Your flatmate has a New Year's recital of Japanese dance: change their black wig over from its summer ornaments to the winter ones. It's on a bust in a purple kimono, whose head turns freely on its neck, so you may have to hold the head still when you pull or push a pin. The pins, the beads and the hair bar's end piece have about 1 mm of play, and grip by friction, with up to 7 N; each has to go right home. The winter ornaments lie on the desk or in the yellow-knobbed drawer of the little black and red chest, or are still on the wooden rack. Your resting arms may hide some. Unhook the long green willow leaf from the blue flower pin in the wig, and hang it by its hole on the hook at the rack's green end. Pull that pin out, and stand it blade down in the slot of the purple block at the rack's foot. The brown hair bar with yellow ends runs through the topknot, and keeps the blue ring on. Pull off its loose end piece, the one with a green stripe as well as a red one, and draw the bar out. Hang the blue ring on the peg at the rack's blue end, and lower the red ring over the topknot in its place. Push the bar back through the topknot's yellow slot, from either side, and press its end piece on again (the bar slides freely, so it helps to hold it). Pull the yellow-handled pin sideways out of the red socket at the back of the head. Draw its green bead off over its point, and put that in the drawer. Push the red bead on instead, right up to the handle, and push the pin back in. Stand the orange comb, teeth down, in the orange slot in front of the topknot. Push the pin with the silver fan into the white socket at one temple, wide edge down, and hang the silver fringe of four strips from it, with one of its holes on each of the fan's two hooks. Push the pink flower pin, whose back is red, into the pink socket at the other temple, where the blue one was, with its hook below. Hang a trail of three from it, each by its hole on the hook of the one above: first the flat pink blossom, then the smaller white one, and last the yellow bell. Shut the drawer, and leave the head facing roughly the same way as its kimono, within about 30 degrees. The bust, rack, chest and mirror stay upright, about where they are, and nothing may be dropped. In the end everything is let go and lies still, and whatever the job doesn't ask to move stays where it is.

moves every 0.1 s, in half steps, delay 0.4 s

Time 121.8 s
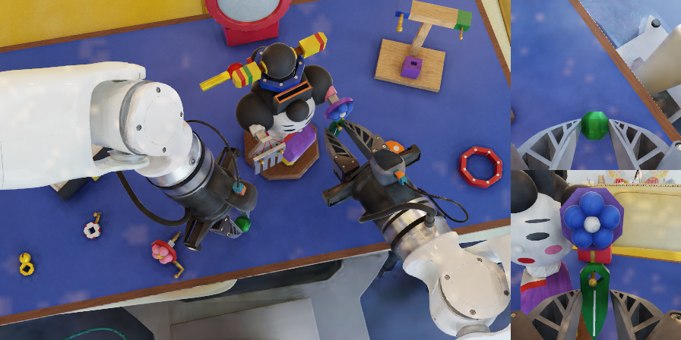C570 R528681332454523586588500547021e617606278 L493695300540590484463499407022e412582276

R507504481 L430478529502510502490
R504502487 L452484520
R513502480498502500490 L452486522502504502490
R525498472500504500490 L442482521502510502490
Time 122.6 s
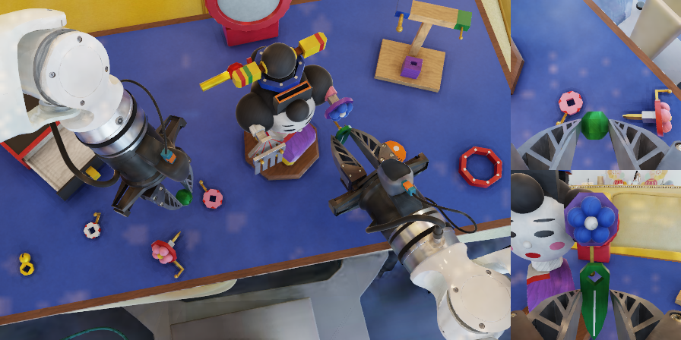C570 R531680328455523586588500547021e618606276 L472688308536591480451500413022e408575270

R561496500496524499490e518498466 L431494535502510502490
R536496500498514500490e515500470 L452498522e507494507
R533502520498516500490 L457504525502504502490
R540502543498522500490 L446510532502508502490
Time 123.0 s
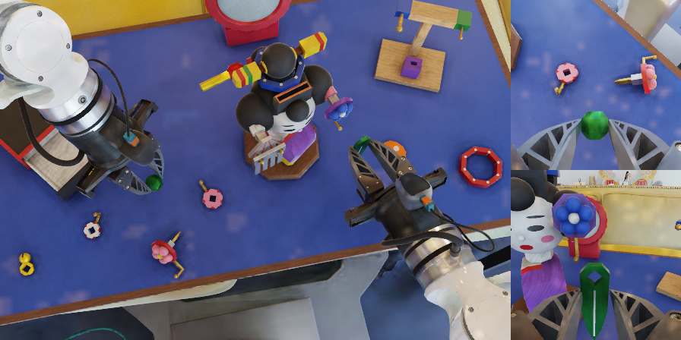C570 R539680325461524589592500540021e621605272 L461685313534592478446500416022e407574269

R542498552500522500490 L435514538502508502490
R526496537502514500490 L455510527
R526498539500516500490 L455510527500504502490
R536502551498522500490e498510498 L448514532500510500490
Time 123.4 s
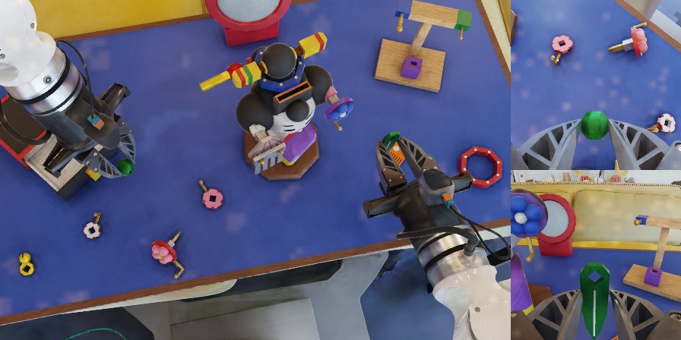C570 R548680328474526593596500527021e623605268 L451685319532592478441501419022e409575271

R541496559500522500490e499512496 L439518541502508502490
R531500535500516500490 L459512530
R528500537500516500490 L484502513
R535504548498520500490 L497498504
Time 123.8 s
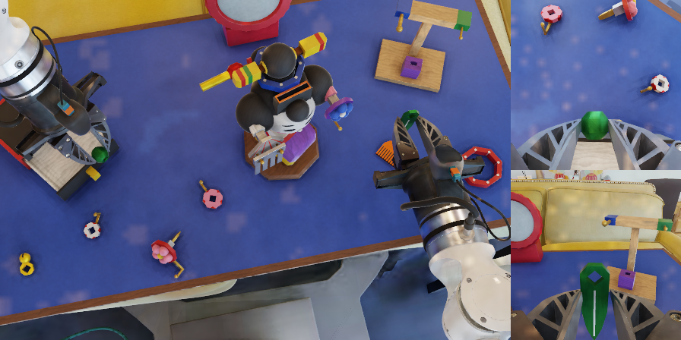C570 R556680337488526596599500513021e622605270 L440688324530592476436500423022e411579274

R539496557500522500490
R528496539500514500490
R521498532500512500490e496512499
R521502532500512500490e494516499
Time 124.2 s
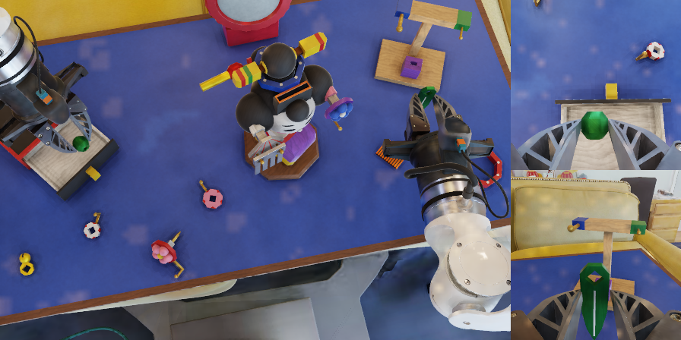C570 R563680346501527596600500499021e621607270 L433690329528593476435500424022e414583278

R520502528500512500490
R517502521500510498490
R511500518500506500490
R510500516500506500490
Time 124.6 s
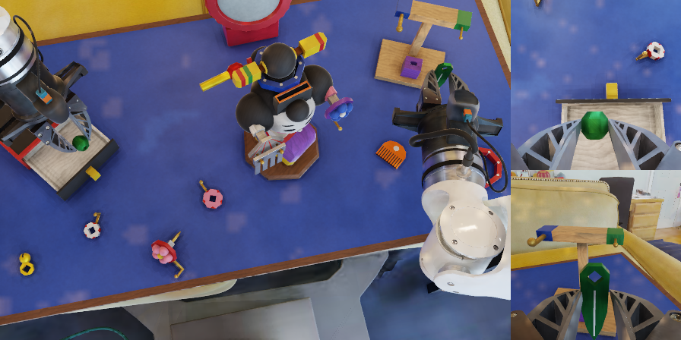C570 R570680355513527595599500487021e619608272 L433690329528593476435500424022e414583278

R508498513
R506500511500504500490e499510494
R508500511500506500490e499512492
R511502510
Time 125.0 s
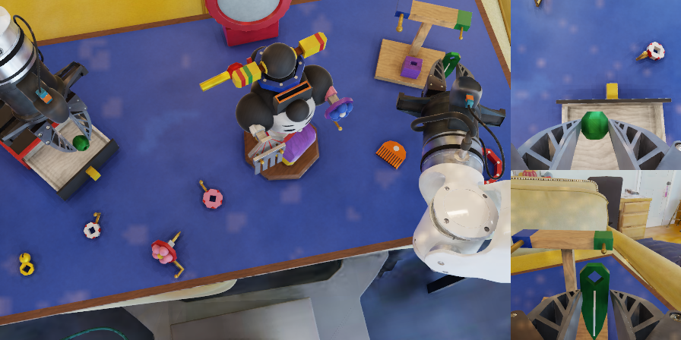C570 R573680359519528594598499480021e618609273 L433689329528593476435500424022e414583278

R505502507
hold
hold
hold
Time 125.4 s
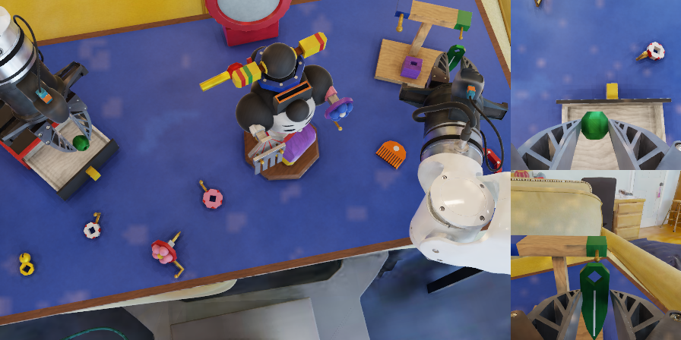C570 R575680362522527594597499477021e618611273 L433689329528593476435500424022e414583278

hold
R502500502 L500516500499502496490
R501500506 L500530500497502493490
R503500507 L496532499497500495490
R501498506 L497524504499500496490
R499498504 L498512502
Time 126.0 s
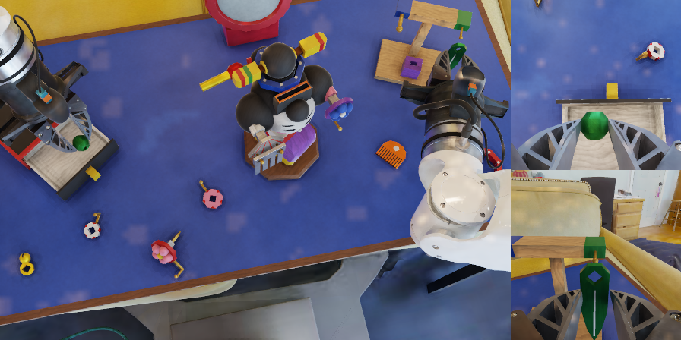C570 R575680363522528593597499477021e618611273 L433690329529592476434501425022e415583278

R499498506 L498510500
R501500506 L500512502
R499498506 L500516500
R499498506 L500514502
